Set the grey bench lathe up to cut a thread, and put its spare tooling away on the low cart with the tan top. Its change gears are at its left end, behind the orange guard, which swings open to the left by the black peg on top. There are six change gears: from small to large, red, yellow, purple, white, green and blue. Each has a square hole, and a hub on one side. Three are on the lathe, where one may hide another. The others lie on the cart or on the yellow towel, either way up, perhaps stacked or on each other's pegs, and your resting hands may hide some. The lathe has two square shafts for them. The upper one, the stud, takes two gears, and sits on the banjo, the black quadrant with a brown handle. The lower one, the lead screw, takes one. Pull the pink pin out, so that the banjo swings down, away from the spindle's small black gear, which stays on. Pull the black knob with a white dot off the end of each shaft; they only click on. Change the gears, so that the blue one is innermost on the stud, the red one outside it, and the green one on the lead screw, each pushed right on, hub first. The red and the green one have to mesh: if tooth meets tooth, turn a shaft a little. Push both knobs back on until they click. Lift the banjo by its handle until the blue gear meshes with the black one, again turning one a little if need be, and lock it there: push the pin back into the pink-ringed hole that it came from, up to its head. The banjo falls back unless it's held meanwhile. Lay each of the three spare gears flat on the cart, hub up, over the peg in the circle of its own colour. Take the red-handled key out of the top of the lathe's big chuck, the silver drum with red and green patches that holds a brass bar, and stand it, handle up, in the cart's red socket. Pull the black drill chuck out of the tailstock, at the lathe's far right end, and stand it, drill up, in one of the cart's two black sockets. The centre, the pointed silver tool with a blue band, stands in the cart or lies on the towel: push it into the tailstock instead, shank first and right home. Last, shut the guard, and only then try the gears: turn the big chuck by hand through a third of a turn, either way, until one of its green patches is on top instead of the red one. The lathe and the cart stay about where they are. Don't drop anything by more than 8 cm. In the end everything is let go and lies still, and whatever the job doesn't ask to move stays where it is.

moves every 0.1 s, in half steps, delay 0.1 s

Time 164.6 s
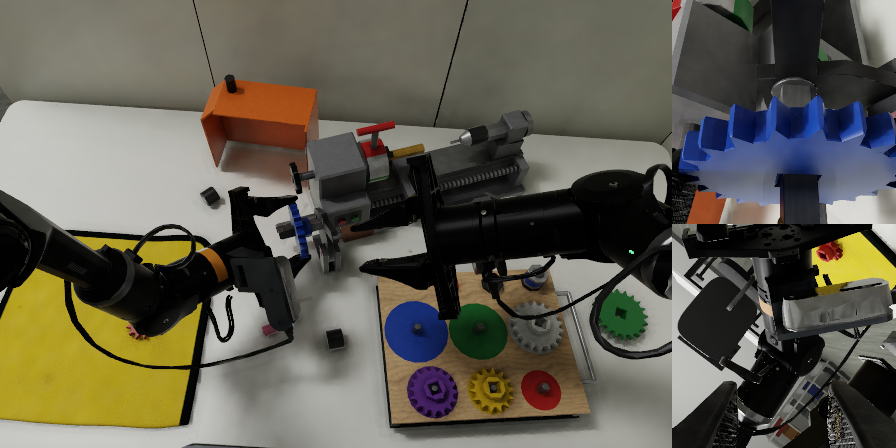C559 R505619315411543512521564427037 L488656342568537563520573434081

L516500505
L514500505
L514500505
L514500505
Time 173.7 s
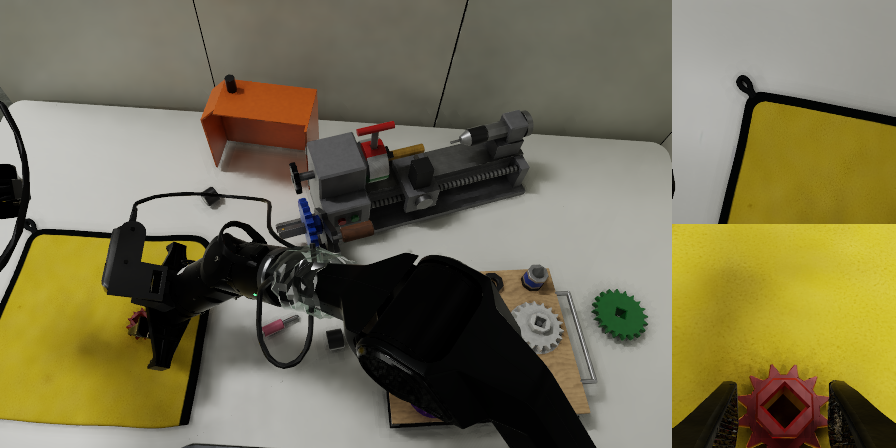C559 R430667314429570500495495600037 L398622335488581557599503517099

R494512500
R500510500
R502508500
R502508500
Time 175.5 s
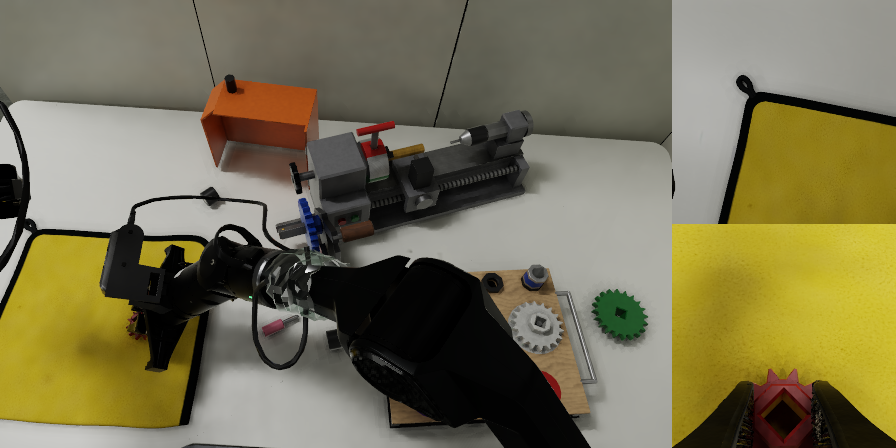C559 R429669314429571500496496600024 L398622335488581557599503517099

R500500500500500500476
R500496500
R500492500
R504466502498502500490
R506438504496504502490
R531406526480522507490 L504502508504504502500
R554384549465538512490 L511502517508508506500
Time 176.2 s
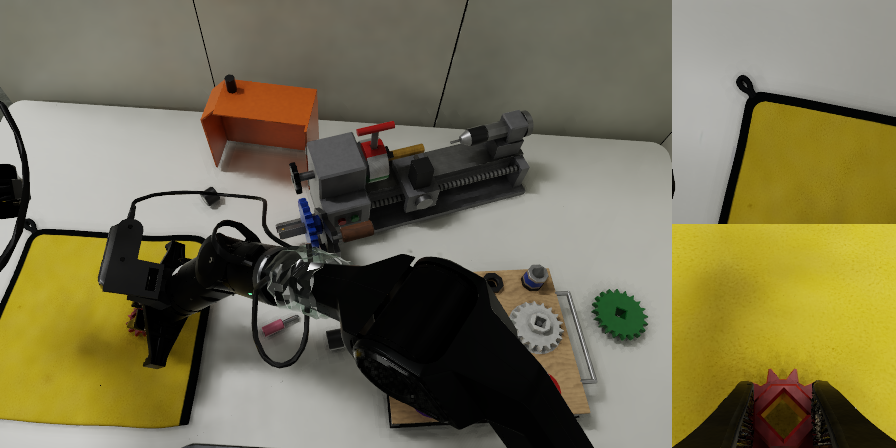C559 R429665315429571501498497600024 L398622335488581557599503517099

R579382564451554514490 L532504540519520511489
R596388571445560515490 L551504558527530515489
R601394559441560517490 L573504566533540516485
R603394549439558519490 L591502568537546514490
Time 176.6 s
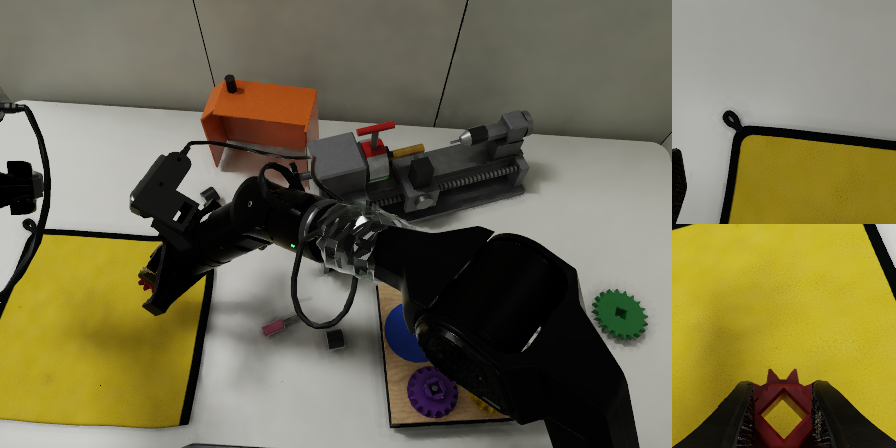C559 R441646326425566505527523594024 L404622341491574566600507506087

R604400539439556523490 L611500557541550510486
R606406533437556525490 L625496548542554508490
R603418525439556527490 L638490529542556504486
R599428521441554527490 L647486515540558500490
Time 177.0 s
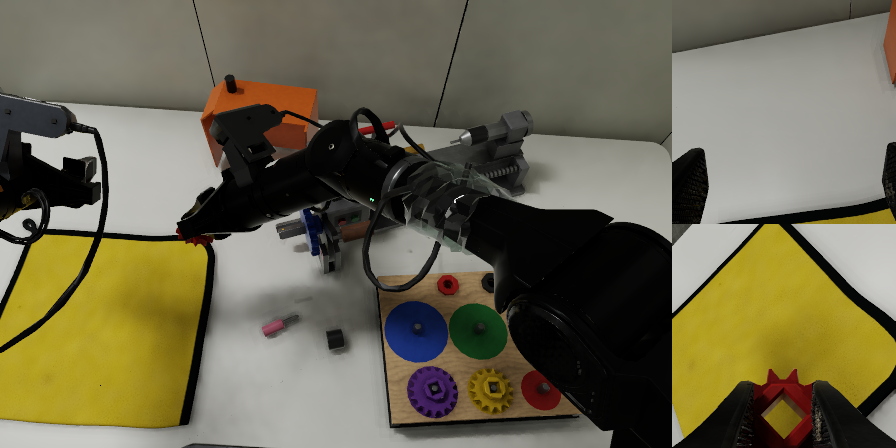C559 R456633333421561510548551572024 L418623349505560580598512485071

R599436517441552531490 L656484490540562496494
R599438513442552533490 L663484474538564490500
R595440509444550535490 L666482448535566484500
R590440506448548537490 L667478430533566480500
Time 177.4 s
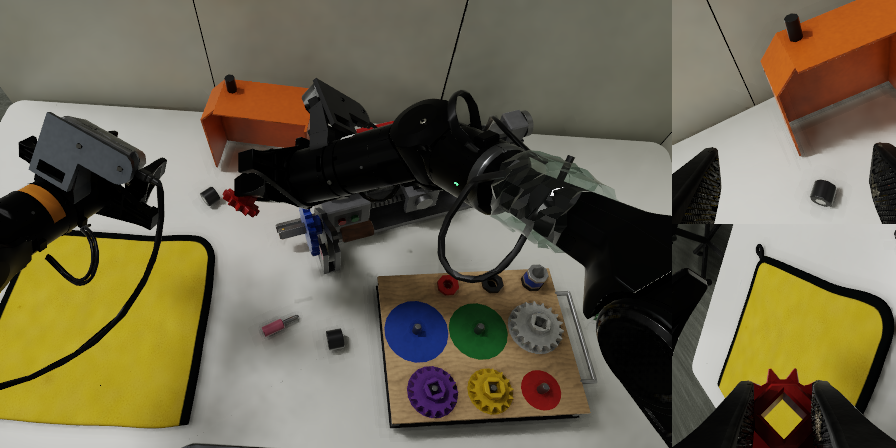C559 R475622338417552519556578528024 L446620348538539584586519452060

R568452501461536530490 L654474410529564477500
R548462498471526523490 L641474399525564475500
R526474495485514515490 L604480413517550479500
R512482491492506508490 L575486428511538483500
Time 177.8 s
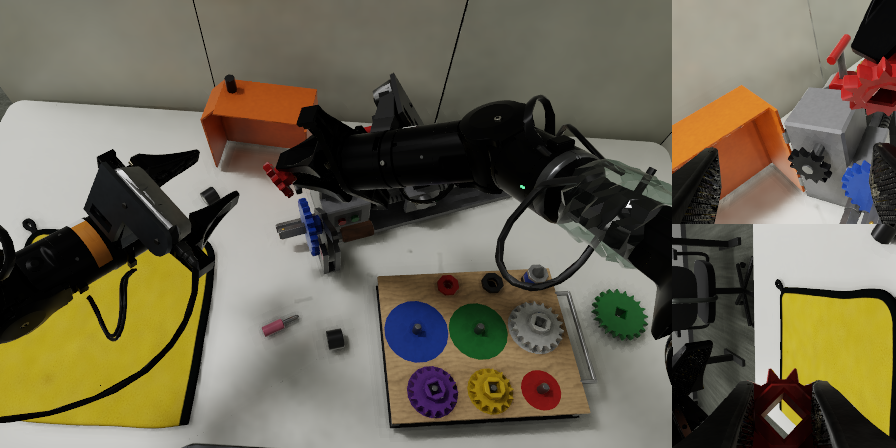C559 R485616340415546526548588501024 L468616336566522572569520431060

R504488492498500506490 L540494458504522490500
R504490494 L521500477500512494500
R504490494 L511504487498506496500
R504490494 L508506490
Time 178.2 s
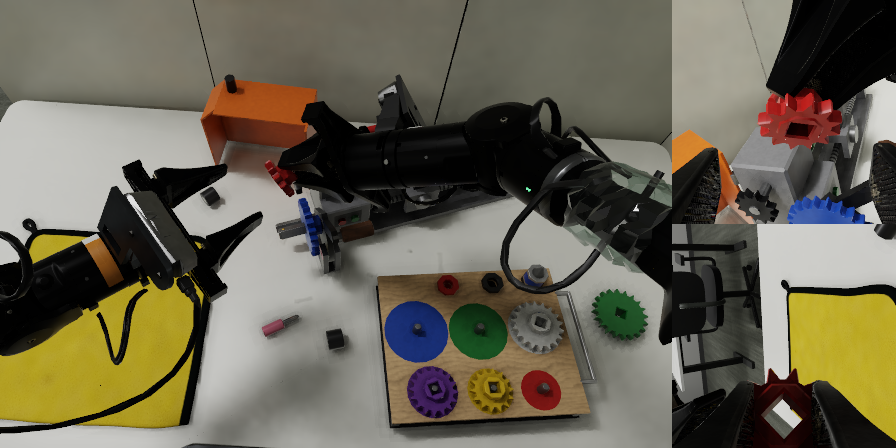C559 R486615339415545527546589497024 L476613329577514562560519422060

R504492494 L508508490
R504492494 L508508492
R504492494 L508506492
R504492494 L508506492
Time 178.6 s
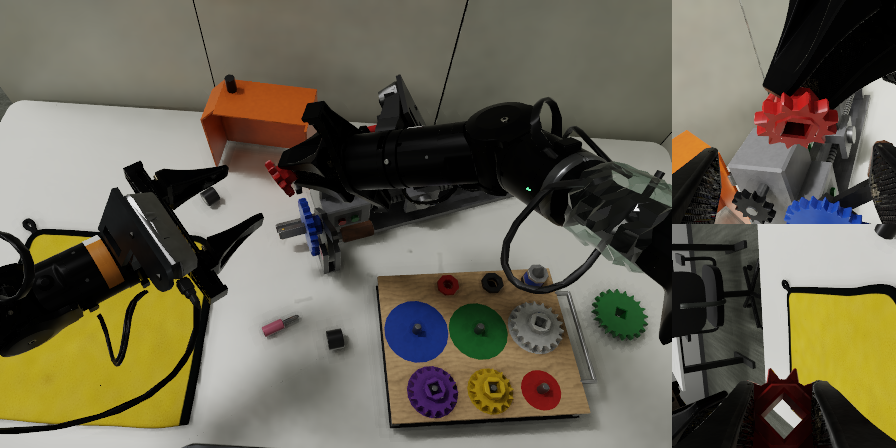C559 R486615339415545527545589497024 L477613328577513562559519422060

R504492494 L506506494
R502492494 L506506494
R502492496 L506506494
R500496498 L506506494
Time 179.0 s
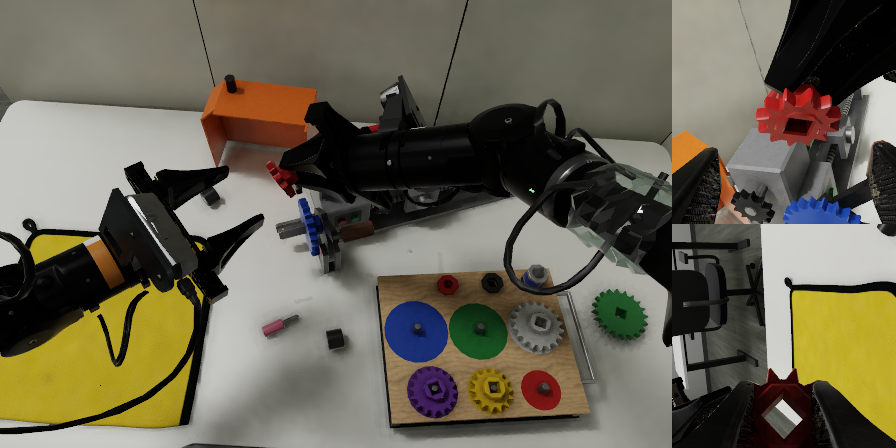C559 R486615338414544527544590497024 L477613328577513562559519422060

L506504494
L506504494
L506506494
L506506494
L506504494
L506504494
L506504494
L506504494
L506504494
L506504494
L504504496
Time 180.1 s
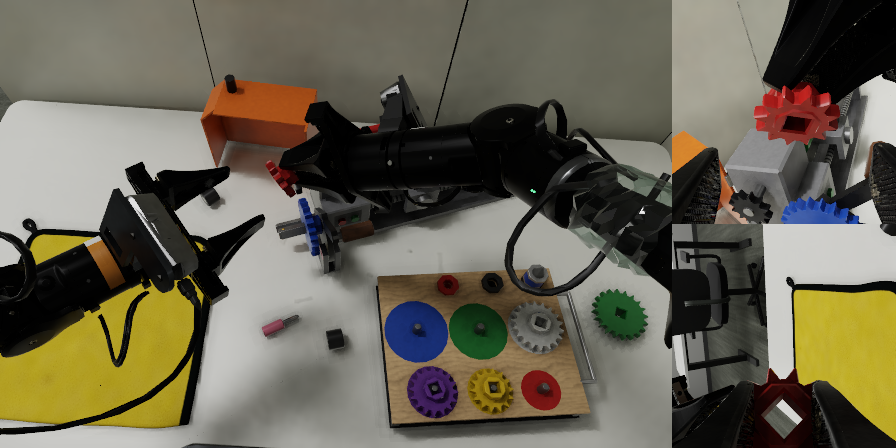C559 R486614338414543527544590497024 L477613328578513562559519421060

L502504498
hold
hold
hold
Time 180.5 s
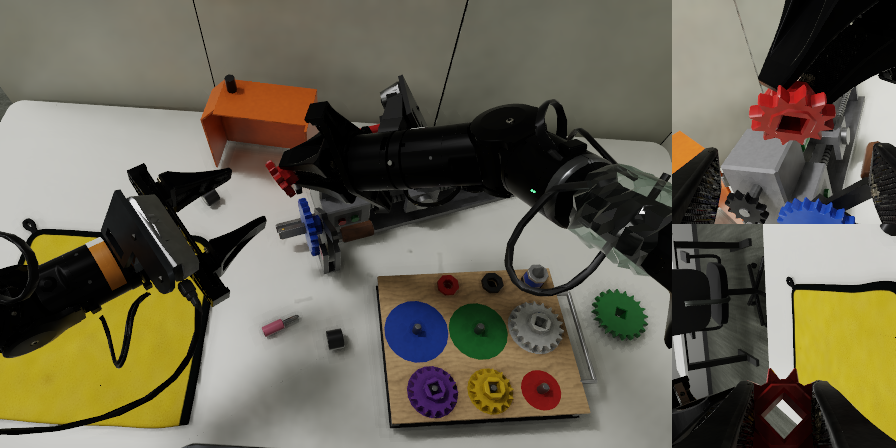C559 R486614338414543527544590497024 L478614328578513561559518421060

L506502504
L512504509
L525504521502500502500
L531498528
L532494530
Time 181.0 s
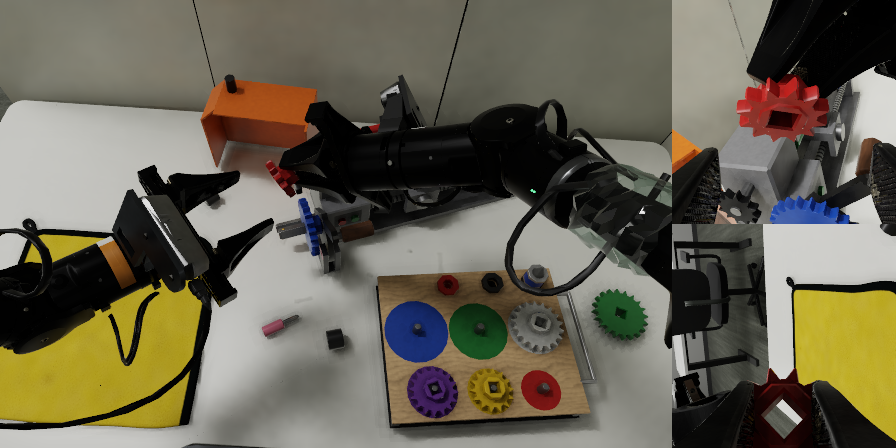C559 R486614338414543527544590497024 L480616329578515560558518420060

L527496529
L521498525
L517500521
L515500519
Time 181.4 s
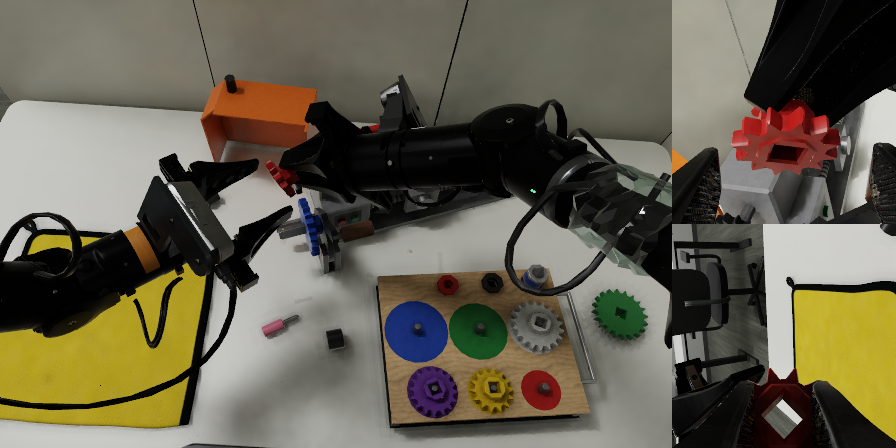C559 R486614338414543527544590497024 L484616332579514560558518421060

L515500517
L515498517
L515498517
L509498514
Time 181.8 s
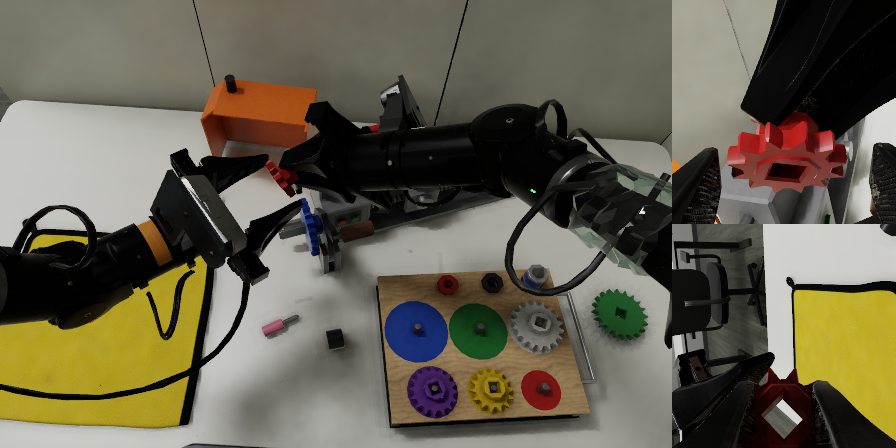C559 R486614338414543527544590497024 L487616334579513560558518421060

L504498510
L502498506
L502498506
L500498506
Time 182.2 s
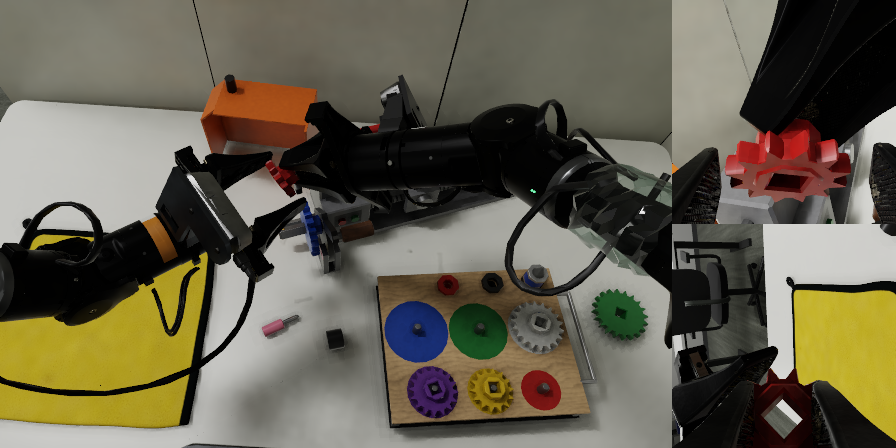C559 R486614338414543527544590497024 L488616335579513560558518421060

L500498506
L500498506
L500498506
L500498506
L500498506
L500498506
L500498504
hold
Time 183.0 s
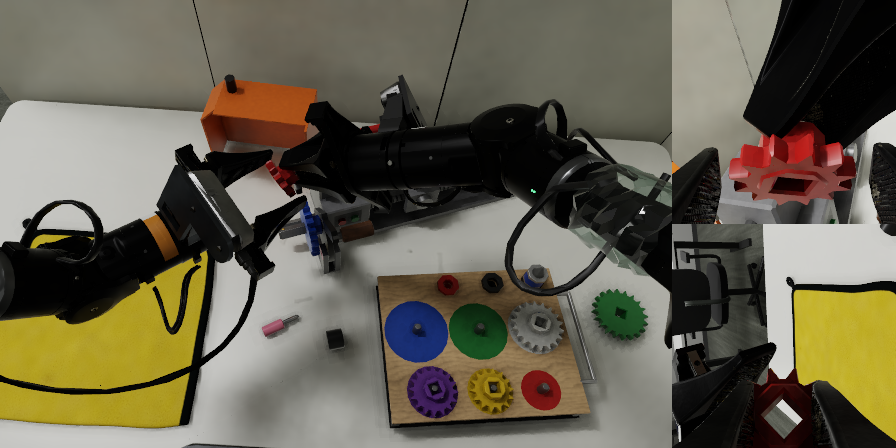C559 R486614338414543527544590497024 L488616336578514561558519421060

hold
hold
L500500500500500502460
L500500500500500502460
L500500500500500500460
